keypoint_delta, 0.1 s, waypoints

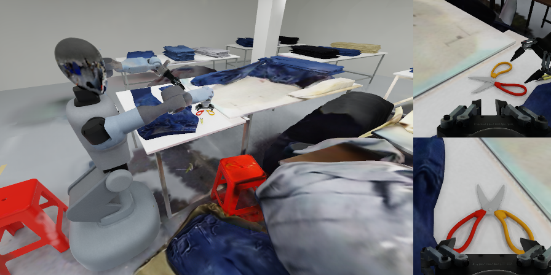R -18 599 1309, -4 72 69, 100 0 6, 99. L -189 466 1455, 74 65 -18, -23 0 -97, 23. Camera 635, 0 55 84, 100 0 0

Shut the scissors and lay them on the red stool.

R500510506496500499505500500 L500500500499500496501500504
